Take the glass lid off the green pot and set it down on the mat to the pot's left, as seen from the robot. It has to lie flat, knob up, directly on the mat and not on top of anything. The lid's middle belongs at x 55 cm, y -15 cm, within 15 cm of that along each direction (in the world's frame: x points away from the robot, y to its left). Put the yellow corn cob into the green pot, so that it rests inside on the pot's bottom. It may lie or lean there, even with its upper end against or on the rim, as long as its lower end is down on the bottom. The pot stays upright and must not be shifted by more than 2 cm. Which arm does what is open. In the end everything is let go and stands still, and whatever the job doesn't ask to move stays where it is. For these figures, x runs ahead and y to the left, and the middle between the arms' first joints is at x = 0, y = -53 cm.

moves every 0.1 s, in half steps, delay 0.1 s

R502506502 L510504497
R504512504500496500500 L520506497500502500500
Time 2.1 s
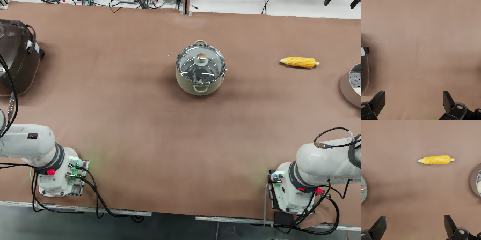C568 R637648418500600498599500489086e624597303 L381652442499600497600501496087e363599328

R511530509500492500500 L551516490502506500500
R519548515500486500500 L579526486504508498500
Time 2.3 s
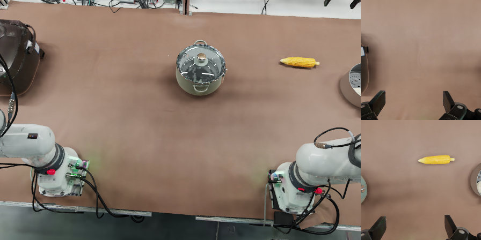C568 R637649418500600497599500490086e624597303 L382652441499600497600501495087e363599328

R530572524502476500500 L615538478506514498500
R538590529502468500500 L638546470506518496500
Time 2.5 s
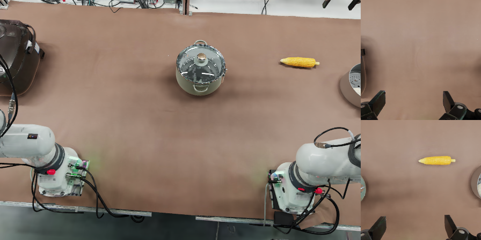C568 R638652419500600497600500493086e624597304 L388654441499600498600501492087e364599327

R546608533502456500500 L652548461508522495500
R548618533502448500500 L655548457508524495500
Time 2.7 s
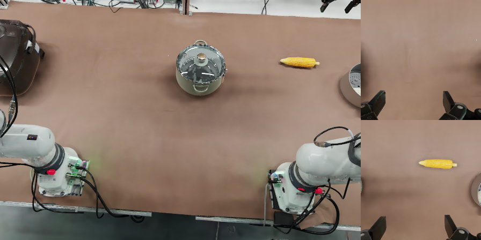C568 R640659421499600498600501502086e625597305 L399658440500600499599500486087e365599327

R550620532502442500500 L653546455510526493500
R548620533502438498500 L651546455510528493500
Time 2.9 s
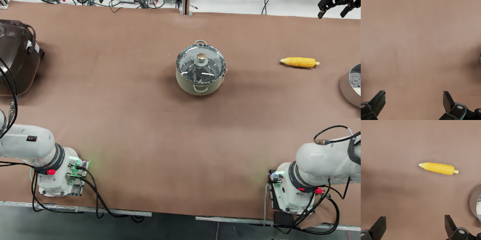C568 R644671425499600498598501519086e626598308 L415664438501600502597499477087e368599326

R546616531502436498500 L647546457510530493500
R544612531502434498500 L647548459510532493500
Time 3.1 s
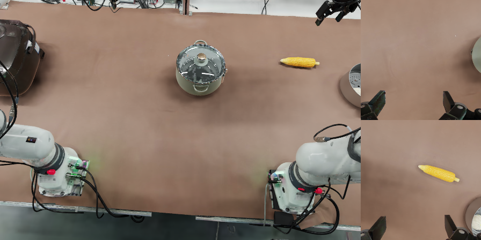C568 R647680427499600498594501534086e627599311 L427667435503600504595498469087e369599326

R544608529502434498500 L648550463512534493500
R544606529502434498500 L650554469512536493500
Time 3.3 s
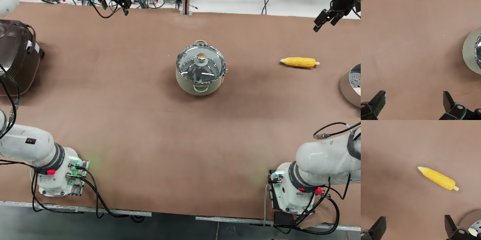C568 R650689429499600498587502550086e628601314 L439671431506600507592497461087e371599325

R544606529502434498500 L649560475512538493500
R542606527502432498500 L647562479512540495500
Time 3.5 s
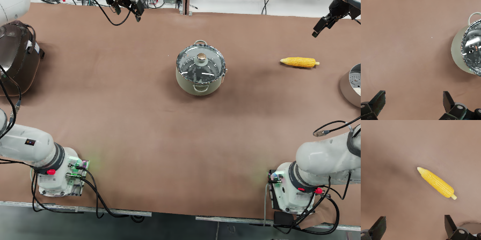C568 R652695431499600498580502560086e628602317 L448674429509599508589496455087e373599326

R542608529502432498500 L645566481512540497500
R540612529502432498500 L647566483512540497500
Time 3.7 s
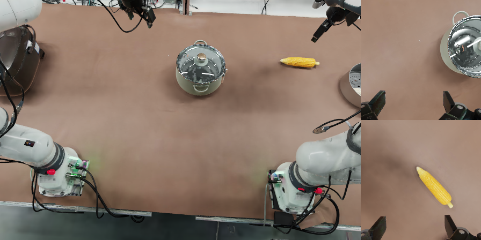C568 R656706433500600499565501576086e630604322 L462680426512599510583496444087e376601329

R540616529502434500500 L649566483512538497500
R538620529502434500500 L651566487512536497500
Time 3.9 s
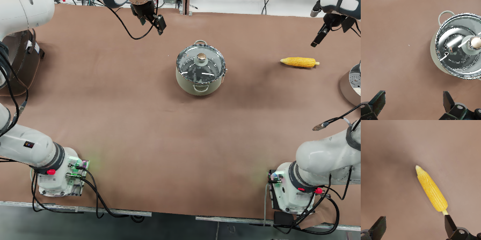C568 R658712435500600499555501584086e631606325 L470684424514598511579496438087e378602331

R536624531502438500500 L654566489512534497500
R536624531502442500500 L654568491510532497500
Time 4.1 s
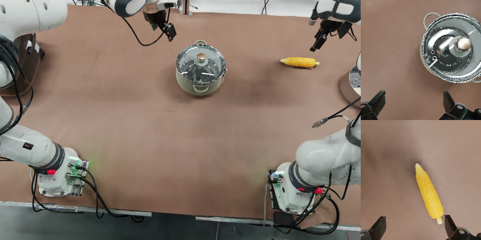C568 R661724437500600499536501593086e634610330 L484691421516598513571498430087e383606336

R532618532502450500500 L654572493508528495500
R530610532502456500500 L654574493508524495500
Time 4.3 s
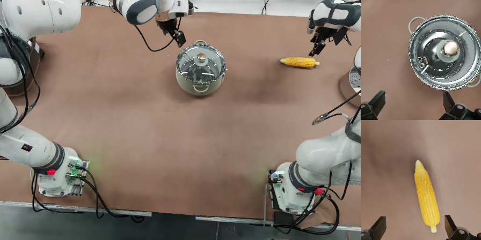C568 R663734438499600499524501597086e636614335 L495697418518597513565498424087e388610340

R526592532504470500500 L638568498506516498500
R522574532504480500500 L622562501506510498500
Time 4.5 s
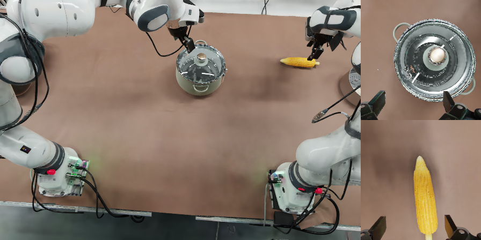C568 R665743439499600499515501599086e638618339 L505703416520597513560499420087e393615344

R518550527502488498500 L593542507
R514530523502494498500 L567526513
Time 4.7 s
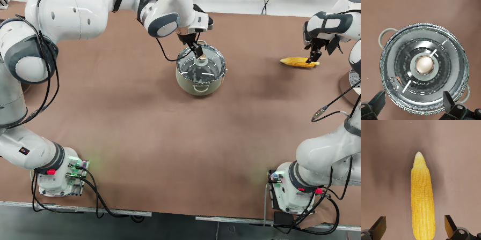C568 R666749440500600499512501599086e639621341 L513708415521597512558498418087e397620347

R510512521 L537508517
R507500518 L520496521504496502500
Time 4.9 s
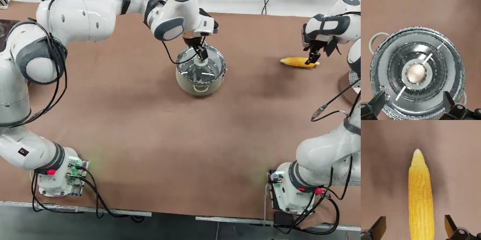C568 R667751441500600499512501599086e640622342 L517710415522597512557498418087e400623348

R507494516 L507490518504496502500
R505494514 L503490516504496504500
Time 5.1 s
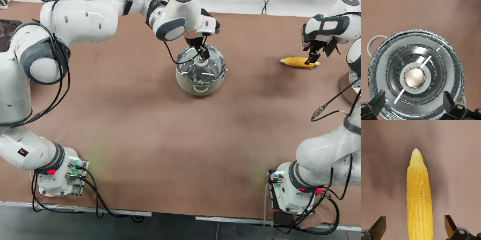C568 R667751441500600499512501599086e640622343 L518710416522597512558497418087e401624349

R505496512 L501494512504496504500
R505496510 L501496510504496504500
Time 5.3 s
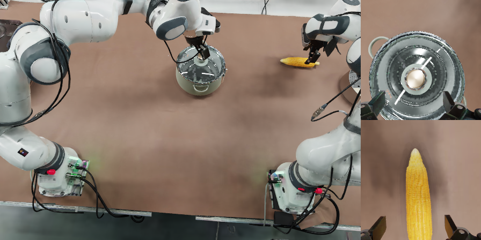C568 R667750441500600499512501599086e640622343 L518710416522597513558497418087e401624349

R505498510 L501496508504498504500
R505498510 L501496508504498504500
R505498510 L501496508504498504500
R505498510 L501496508504498504500
R505498510 L501496508504498504500
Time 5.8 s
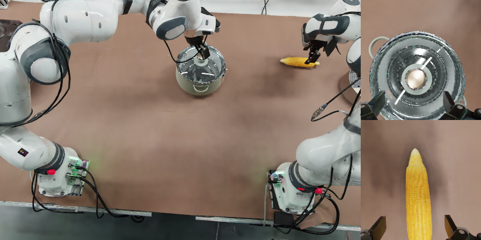C568 R667750441500600499512501599086e640622343 L517710416522597513558498418087e401624349

R505498508 L500498506
R504498506 L502498504
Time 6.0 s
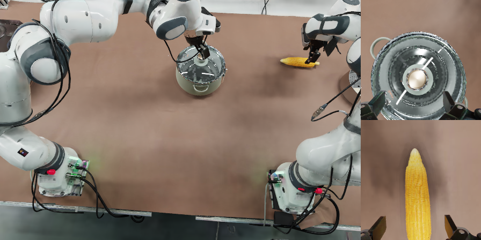C568 R667750442500600500511500599086e640622343 L517709417521597514558499419087e401624349

R502500504
hold
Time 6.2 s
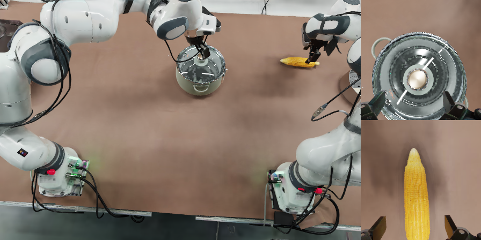C568 R667750442500600500511500599086e640623343 L518709417521597515558500419087e401624348

L500502504
L500502504
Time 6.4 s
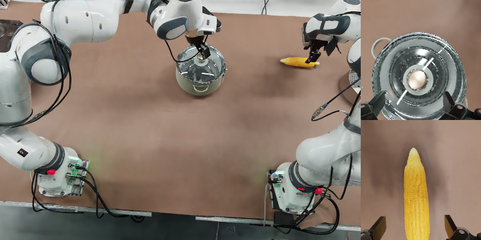C568 R667750442500600500511500599086e640623343 L518709417521597515558500419087e401624348

hold
hold
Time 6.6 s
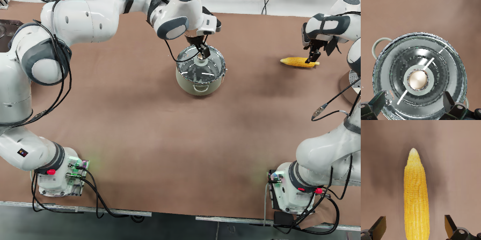C568 R667750442500600500511500599086e640623343 L517709417521597515559500419087e401624349

hold
hold
